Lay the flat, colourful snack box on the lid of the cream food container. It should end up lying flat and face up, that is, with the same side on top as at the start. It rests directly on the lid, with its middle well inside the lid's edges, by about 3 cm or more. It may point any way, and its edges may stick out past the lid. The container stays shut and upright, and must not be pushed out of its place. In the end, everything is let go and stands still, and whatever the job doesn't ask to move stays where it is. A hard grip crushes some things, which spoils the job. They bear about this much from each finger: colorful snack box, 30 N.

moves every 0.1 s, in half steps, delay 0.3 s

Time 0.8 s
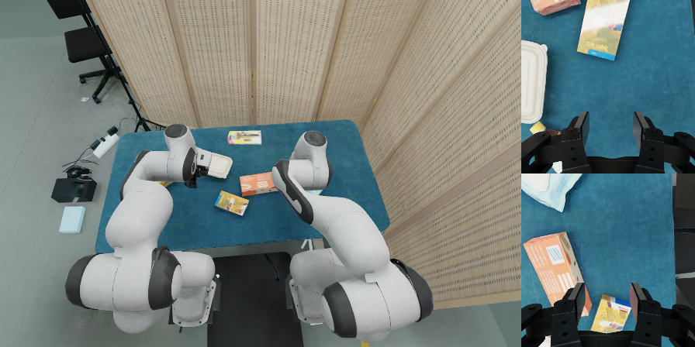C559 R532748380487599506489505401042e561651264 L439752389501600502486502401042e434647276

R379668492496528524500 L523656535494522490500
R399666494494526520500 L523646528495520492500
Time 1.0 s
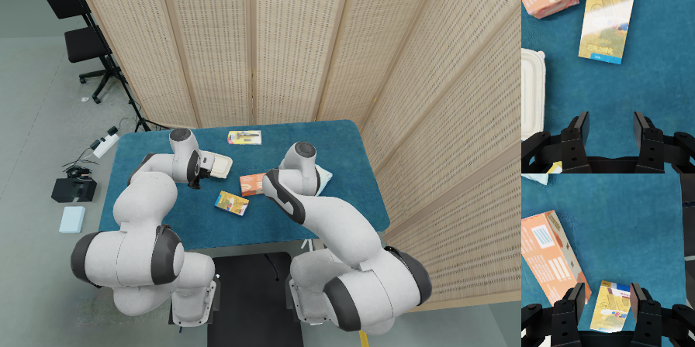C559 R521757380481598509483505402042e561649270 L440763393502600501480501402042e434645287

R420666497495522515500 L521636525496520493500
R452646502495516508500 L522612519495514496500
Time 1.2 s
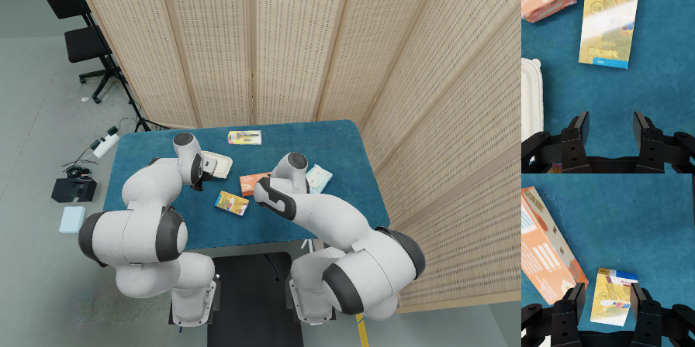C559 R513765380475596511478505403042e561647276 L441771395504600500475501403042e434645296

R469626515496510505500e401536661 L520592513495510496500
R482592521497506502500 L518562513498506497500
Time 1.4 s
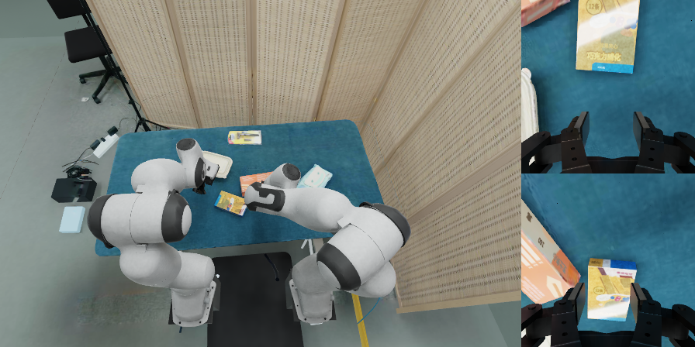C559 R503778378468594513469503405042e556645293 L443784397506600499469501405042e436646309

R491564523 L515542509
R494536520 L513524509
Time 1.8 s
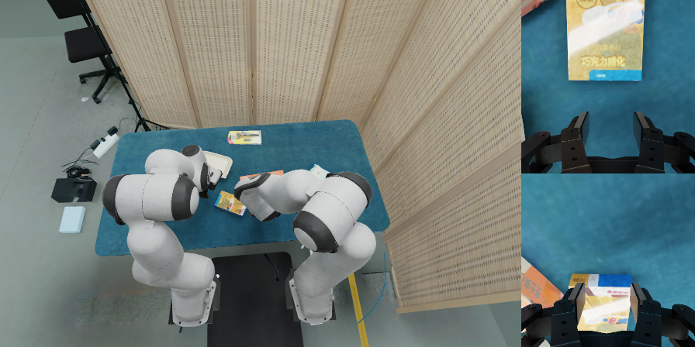C559 R498794376465593513465500406042e545647312 L444796398507600497464499407042e437649321

R503504508 L510510505
R504506507 L509512504
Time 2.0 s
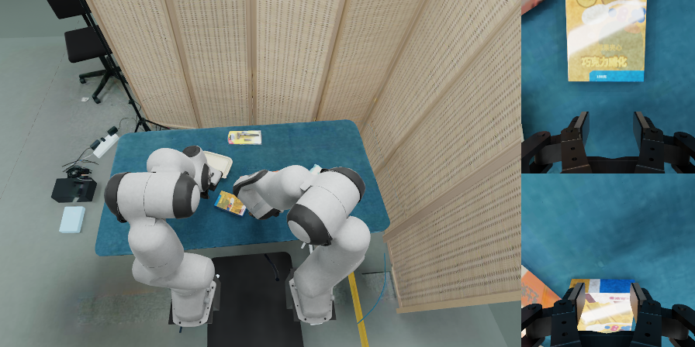C559 R497797378465593512464499407042e542649316 L444798398507600497463499407042e438650323

R506506506 L508512505
R505506504 L505512504
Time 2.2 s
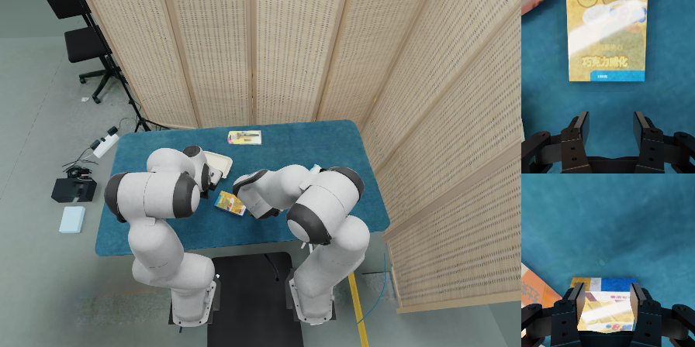C559 R497797378465593513464499407042e542649317 L445798398507600497463500407042e438650323

R503506505 L502508503
R502506503 L501506502
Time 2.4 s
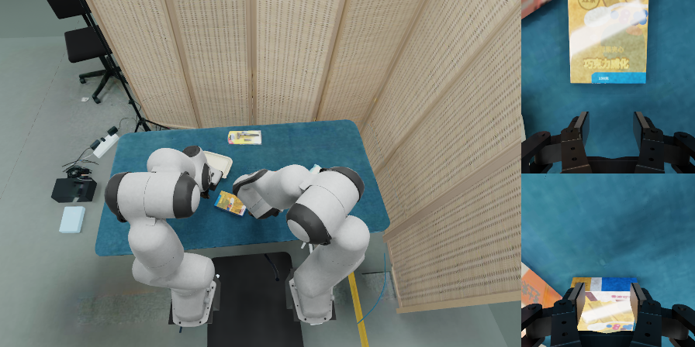C559 R497797378465593513464499407042e542649317 L445798398508600497463500407042e438650323

R499506503
R500506500
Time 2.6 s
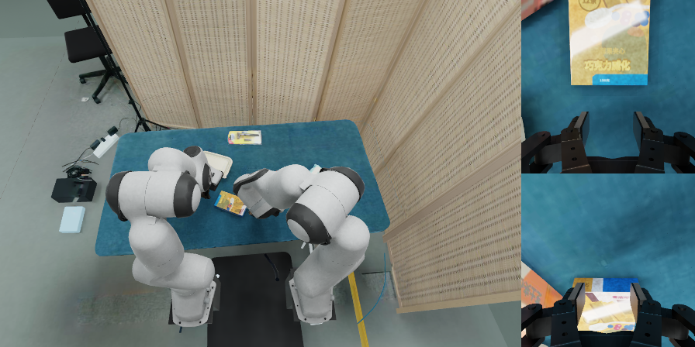C559 R497797378465593513463500407042e542649317 L446799399508600497463500407042e438650324

hold
L500496500
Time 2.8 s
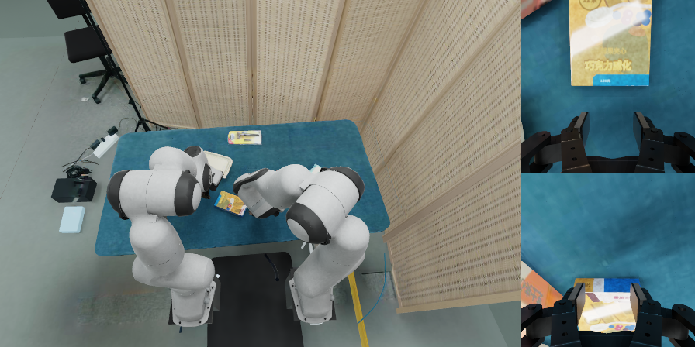C559 R497797379465593513463500407042e542649317 L446799399508600497463500407042e438650325

L500496500
L499496498
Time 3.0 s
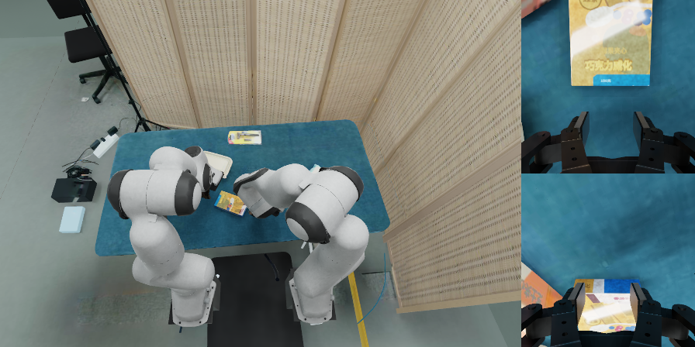C559 R497798379465593513463499407042e542650318 L446800399508600497463500407042e438651325

hold
L499496498
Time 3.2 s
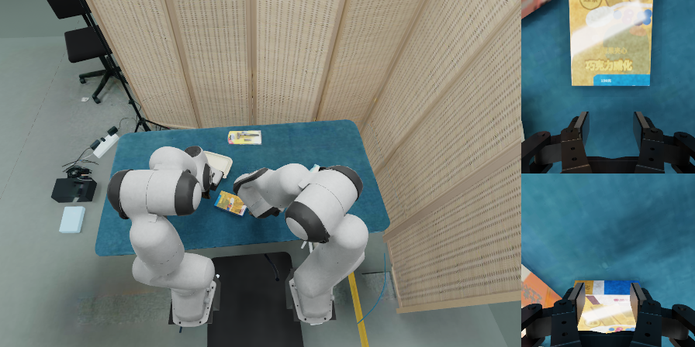C559 R497798379465593513463499407042e542650318 L446800399508600497463500407042e438651325

L499496498
L499496498
hold
hold
hold
L499496498
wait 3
L500500496
L500500496
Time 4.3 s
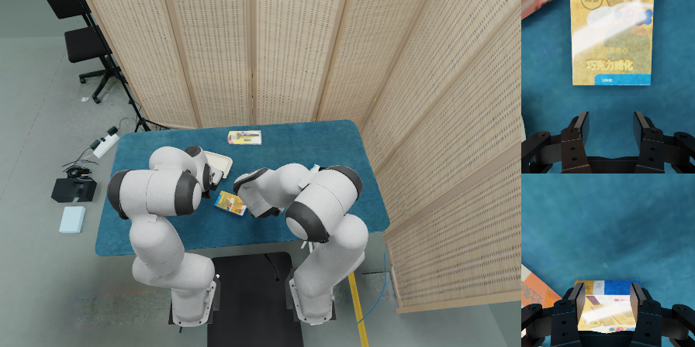C559 R498799379465593513463499407042e542650318 L446799399508600497463500407042e438651325

L500502496
R498510501 L501510494
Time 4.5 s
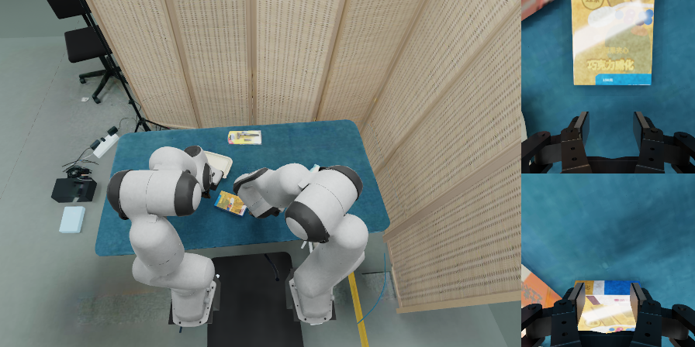C559 R498799379465593513463499407042e542650318 L446799399508600497463500407042e438650325

R498522501 L503520493
R497536502 L506536494
R495552503 L507550496
R494558506 L509556499
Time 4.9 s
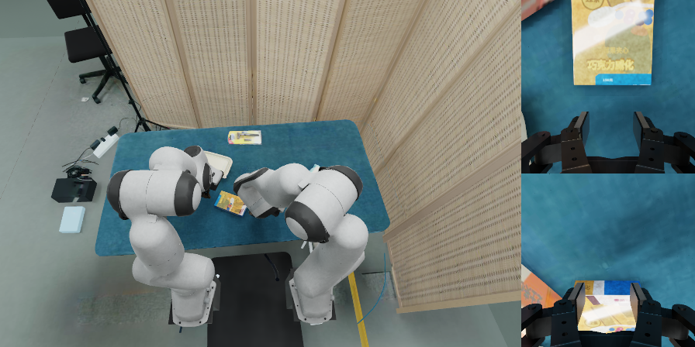C559 R498799379465593514463500407042e542650318 L446799399508600497463500407042e438650325

R494558509 L508560502
R495550510 L509554504
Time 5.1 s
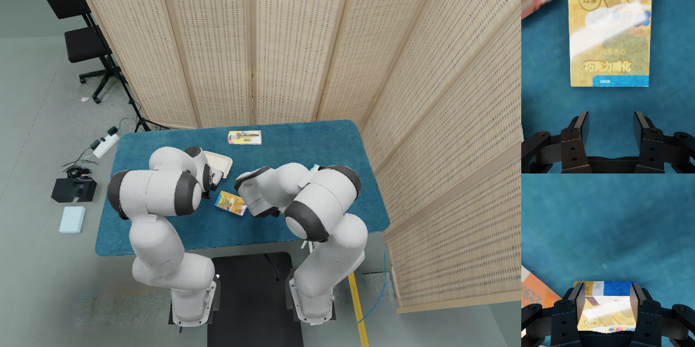C559 R498799378464592514463500407042e541650318 L446799399508600497463500407042e438650325

R498540511 L510546505
R499528510 L513534506
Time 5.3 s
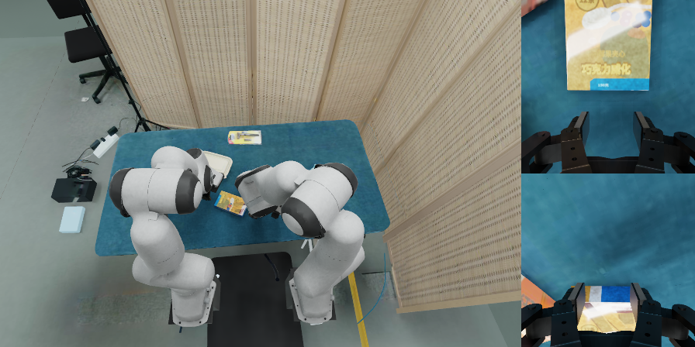C559 R497803378464592514463500407042e539652322 L447803398508600497463500407042e439652327

R501518509 L516526506
R503512508 L525520503
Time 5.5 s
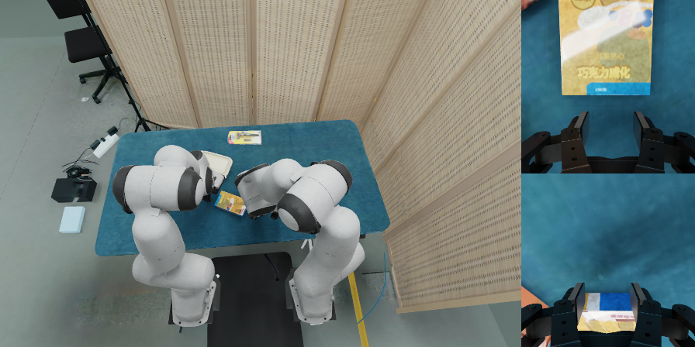C559 R496806378464592513464499407042e537653325 L447806397508600496463499407042e439653330

R502510506 L533518500502500499500
R503510505 L542516495498498494500
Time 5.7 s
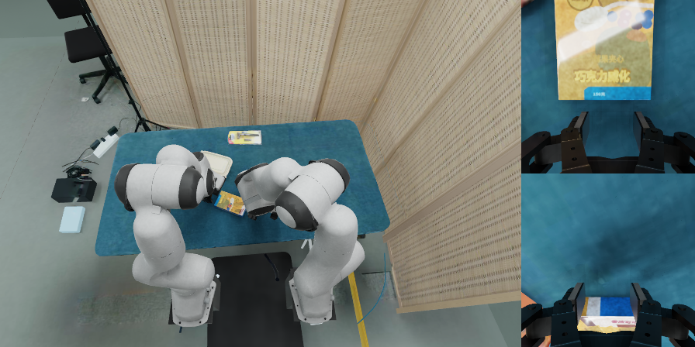C559 R496807378464593513464499407042e536654327 L448807397508600496463499407042e440653331

R503510505 L547516491496498490500
R502510503 L546516487495500489500
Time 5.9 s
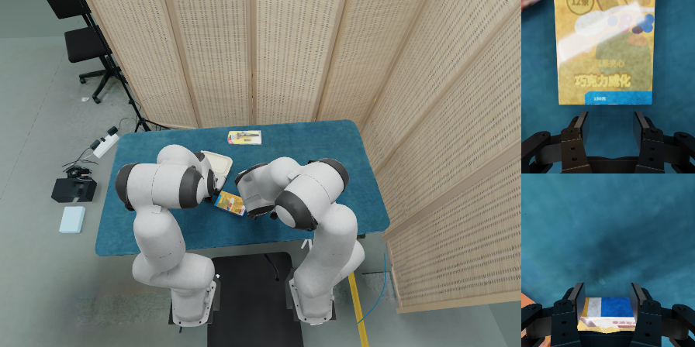C559 R496807379464593513464499407042e536655327 L449807396508600496463499407042e440653331

R499508503 L541516486494500487500
R498506501 L535518485494500490500
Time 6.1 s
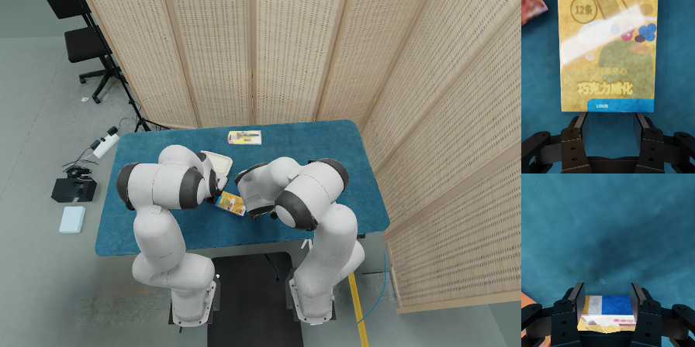C559 R496807379465593513463499407042e536655327 L452807396510599496463500407042e440653331

R494502499 L534518483494500490500
R490496499 L537518483494500494500
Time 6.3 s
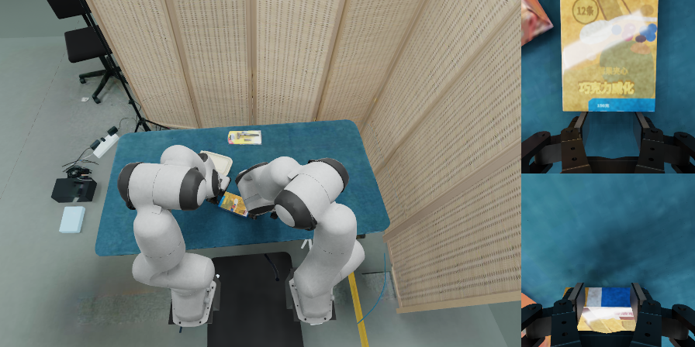C559 R497808379465593513463500407042e536655328 L456807395513599496463501407042e441653331

R490492499 L540518481495502496500
R488482500 L542514480493502497500
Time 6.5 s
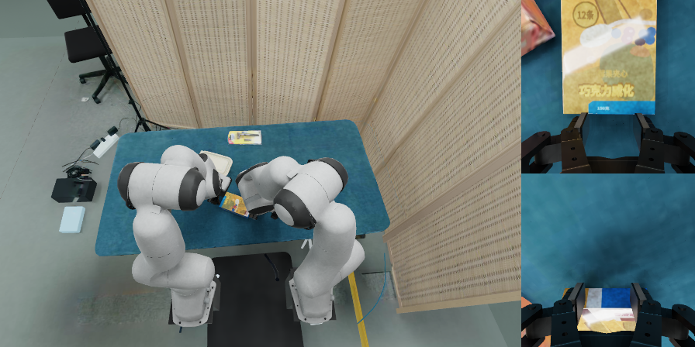C559 R498808379466593513463500407042e536655328 L457807395515599495463501407042e441654331

R486472500 L544510479493502497500
R483454499 L542494480493500497500
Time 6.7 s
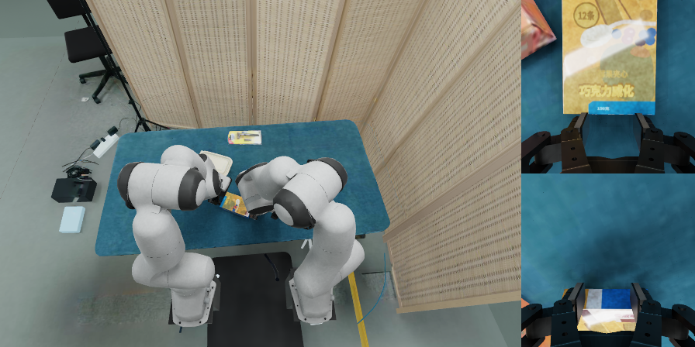C559 R498809379467593513463500407042e535655328 L458807394517599495464502407042e441654331

R481434500 L539476480493500497500
R478406500502500506500 L538450481493500497500
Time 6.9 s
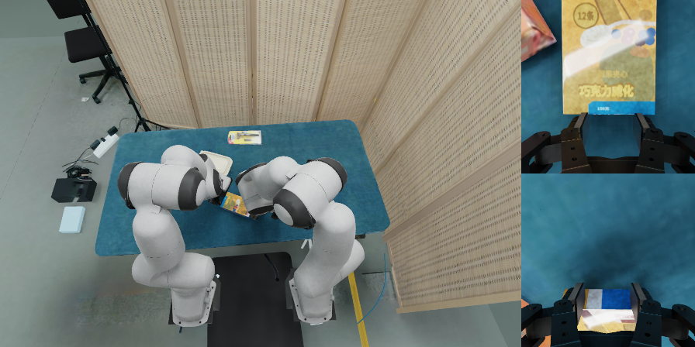C559 R499809379467594514463500407042e535655328 L459807394517598495464502407042e441654331

R477380498503502508500 L535424480493502497500
R473362498504502510500 L532408480493502500500
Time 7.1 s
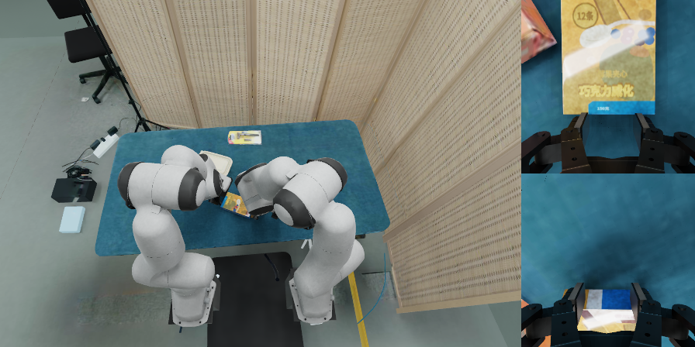C559 R499809379468594513463500407042e536655328 L459807394517598495464502407042e441653331

R469354496503502512500 L526400478493502500500
R467366493503500512500 L524414475492502503500
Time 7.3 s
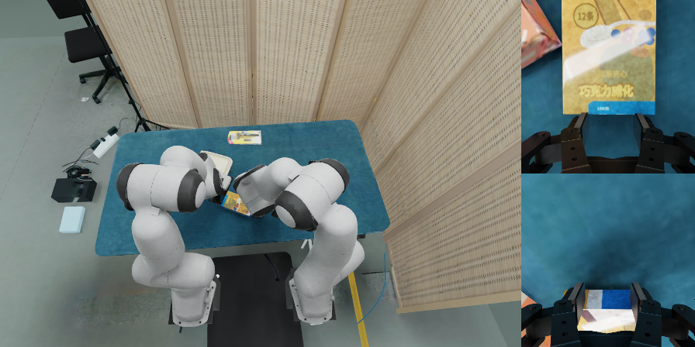C559 R500806380470595512463500407042e537654325 L460804395518598496464502407042e440652329

R467382493501498513500 L525430472492502503500
R470412491500498512500 L528462470490502504500
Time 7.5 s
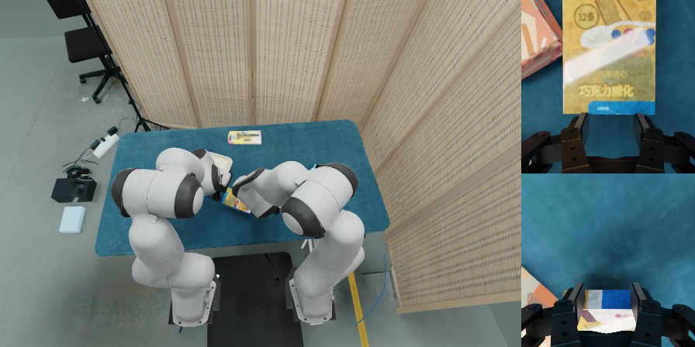C559 R500799381471595513463501407042e541650319 L460797396519598496464503407042e440650323

R472438489498498508500 L530486469490500504500
R474458488497500507500 L532504468490500504500
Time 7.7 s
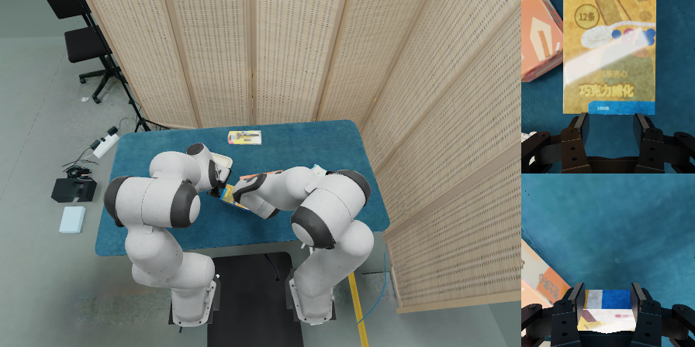C559 R499792382470594514462502407042e546648312 L459790397519598497464504407042e439648317

R473468491497500507500 L530510469490500504500
R473470491497500507500 L531510471490502504500
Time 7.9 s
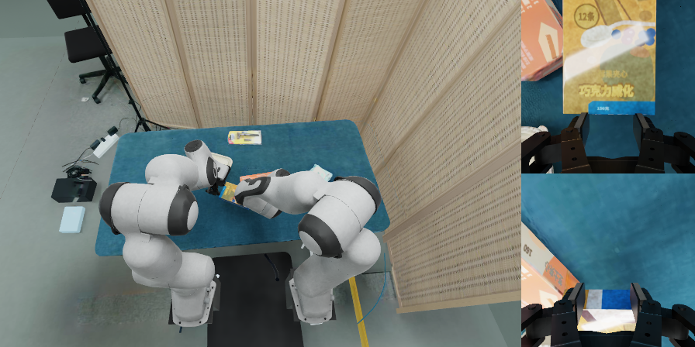C559 R499787382468594515463502407042e549646308 L459786397519598497464504407042e438647313

R474470493 L532510472490502504500
R472468494 L530508473490502504500
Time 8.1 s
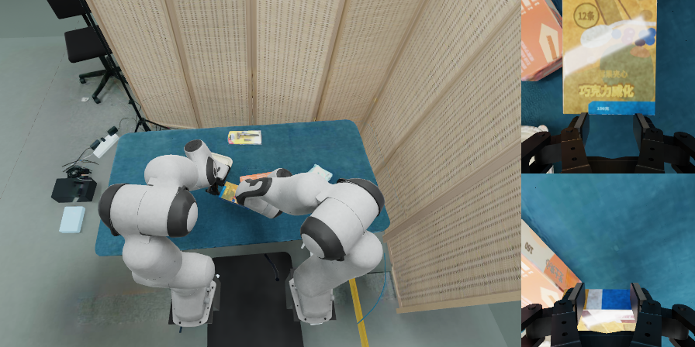C559 R499787382468593515463502407042e550646306 L459785397519598497464504407042e438647312

R472468494 L530508473490502504500
R465458508 L523498488490502504500
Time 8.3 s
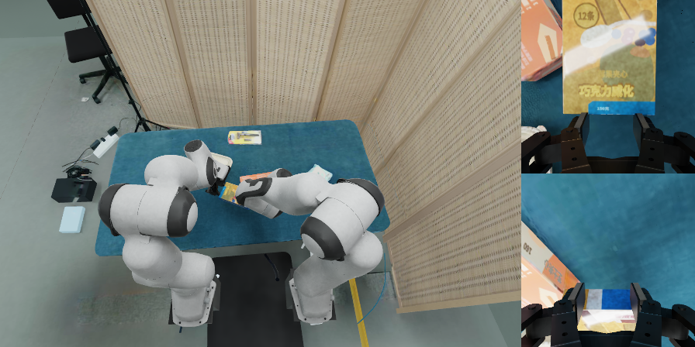C559 R499787381468593515463501407042e550646306 L459786397519598497464504407042e438647312

R456448524 L514490503490502504500
R434442564 L492482543490502504500
R414436600499500506500 L472476579490502504500
R395444636499500506500 L453482616490502504500
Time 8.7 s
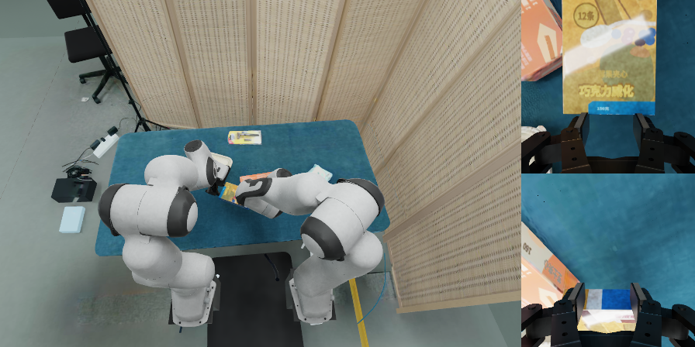C559 R499786382468594514463501407042e550646306 L459785397519598497464504407042e438647312

R383460658 L443496641489502502500
R379484670 L437516654488504500500
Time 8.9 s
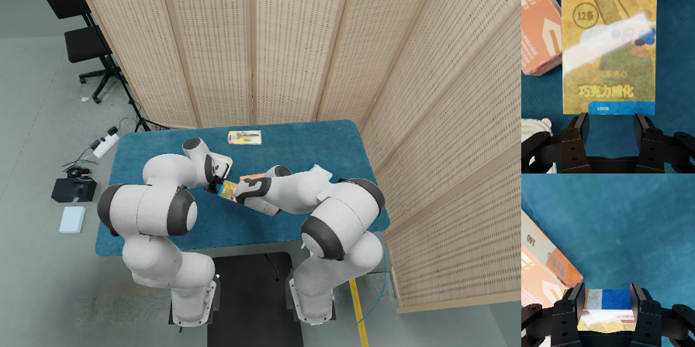C559 R496784385467593514463501407042e550646307 L456783400519598497464504407042e438647312

R377504676 L437534661487506501500
R381520671496504500500 L441548656487506501500
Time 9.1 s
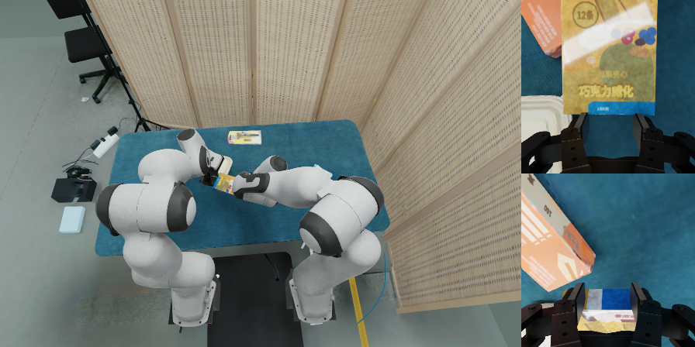C559 R491779394466593515464502407042e549647310 L450779409518598498465505406042e437647315

R386526663 L447556650487506501500
R399530638 L460560627487506501500
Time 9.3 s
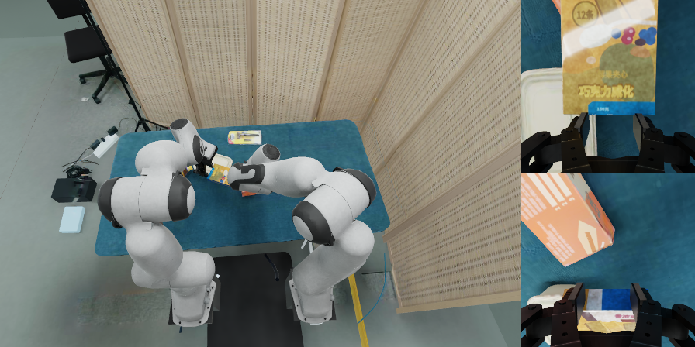C559 R483777406466593515464502407042e546649318 L443777420519598499466505406042e435650322

R409530618 L470562605488506503500
R427530582 L489564569489506502500
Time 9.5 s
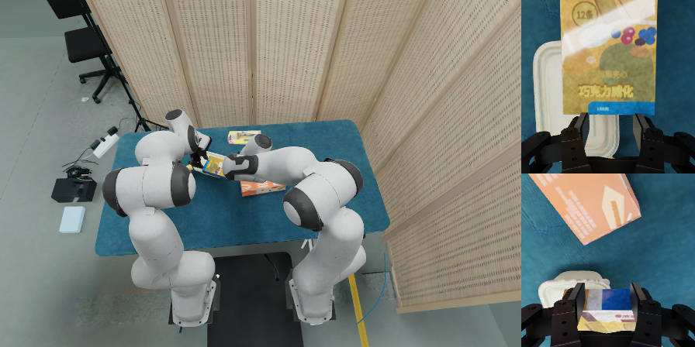C559 R477779418466593514464501407042e541653327 L436778432519598498466505406042e433654332

R442528554 L503564541489506502500
R455520529 L517558515488506500500
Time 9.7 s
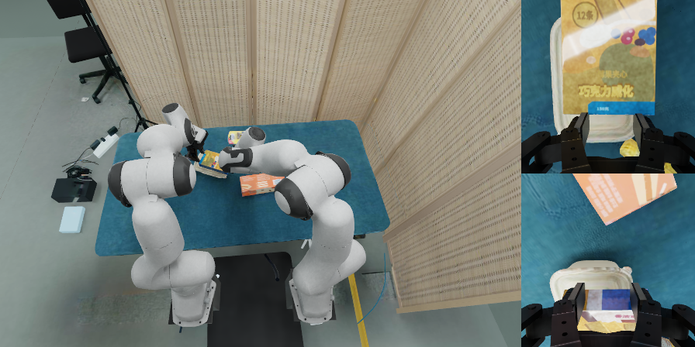C559 R472782428466593514464501407042e537659336 L431781442518598498466504406042e432659341

R462512515 L524552501488506500500
R466504510 L527544497490504499500
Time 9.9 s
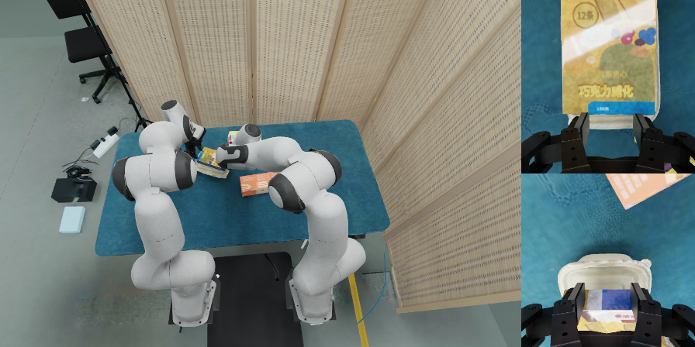C559 R468786434466593513464500407042e534664341 L428785448518598498465504406042e430664347

R466498510 L527542494491504501500
R466496510 L527540494493504500500
